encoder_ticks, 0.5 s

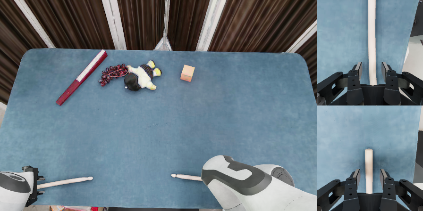R joints 17 1 -10 -172 59 171 -3, 276 -258 34, 2 13 -99, -100 5 -2, 38. L joints -2 2 35 -171 -44 168 110, 218 432 33, 5 -11 -99, -98 -22 -2, 37. Camera 233 1 880, 37 1 -93, 6 -100 2
2240,2060,1932,91,2715,3995,2010,38,2028,2075,2450,108,1549,3956,3295,37

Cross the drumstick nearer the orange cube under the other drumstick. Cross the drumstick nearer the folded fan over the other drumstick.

2244,2098,1940,107,2718,4010,2015,37,2029,2116,2438,128,1508,3957,3319,38
